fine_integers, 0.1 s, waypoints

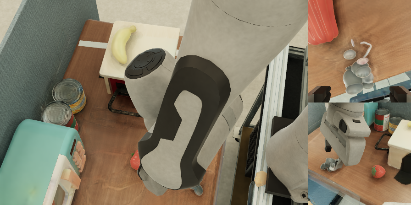R 219 77 56, -37 20 -90, -47 -88 -1, 70. Camera 241 316 796, 10 -43 -89, -97 -22 0
21862,7691,5623,-28747,7092,6418,7048

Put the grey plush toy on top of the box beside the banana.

21138,8429,2382,-28740,7155,6659,7078
